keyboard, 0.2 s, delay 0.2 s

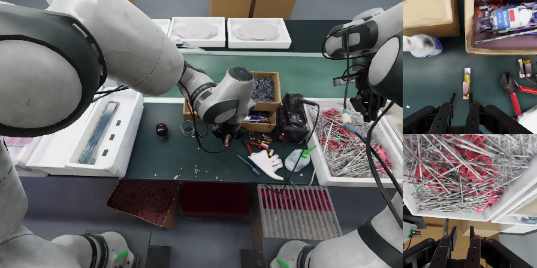R 606 535 388, 19 66 -73, 97 -2 23, 25. L 94 667 376, -1 100 -1, 100 1 -10, 25. Camera 702, -2 85 52, 100 2 0

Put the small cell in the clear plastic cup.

R> r12 s3 i4 j1 L> f3
